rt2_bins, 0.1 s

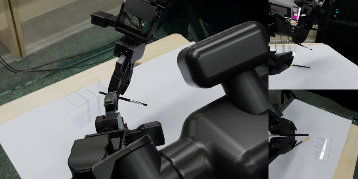R 448 15 160, -6 38 -92, 45 -82 -37, 6. L 367 59 185, 70 -59 -39, -46 4 -89, 48. Camera -332 479 1009, 61 -41 -68, -56 -83 0

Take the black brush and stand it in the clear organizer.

0 128 128 128 127 127 128 255 127 124 127 132 122 122 107
